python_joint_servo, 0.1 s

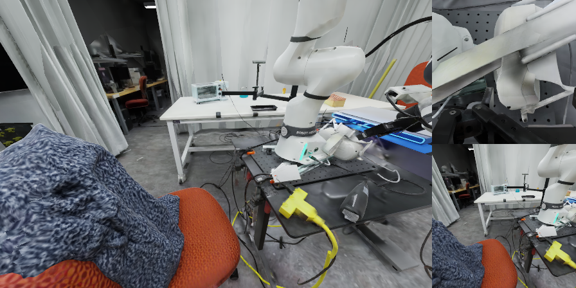R joints -149 -14 -78 -160 18 124 32, 246 -87 119, -2 67 -74, 100 3 0, 88. Camera -416 -478 390, 14 87 -48, 98 -19 -5
arm.servo_j([-2.597, -0.245, -1.354, -2.786, 0.318, 2.168, 0.556])
arm.gripper.move(0.088)

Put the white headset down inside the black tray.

arm.servo_j([-2.600, -0.266, -1.341, -2.801, 0.317, 2.164, 0.588])
